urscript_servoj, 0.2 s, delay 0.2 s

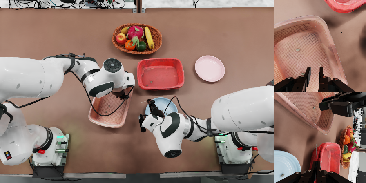R joints 72 8 14 -142 -86 127 53, 190 -46 136, 79 21 -58, 55 15 82, 4. L joints -64 3 3 -142 -2 144 -26, 227 124 109, -4 0 -100, -57 -82 2, 22. Camera -89 23 1049, 35 0 -94, -1 -100 0
servoj([1.2584, 0.1468, 0.2440, -2.4814, -1.5021, 2.2191, 0.9227]) # right
rq_move(243) # right
servoj([-1.1091, 0.0605, 0.0542, -2.4856, -0.0329, 2.5091, -0.4489]) # left
rq_move(193) # left

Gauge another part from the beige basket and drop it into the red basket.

rq_move(255) # right
servoj([-1.1205, -0.1632, 0.0354, -2.7635, 0.0180, 2.5816, -0.7220]) # left
rq_move(195) # left
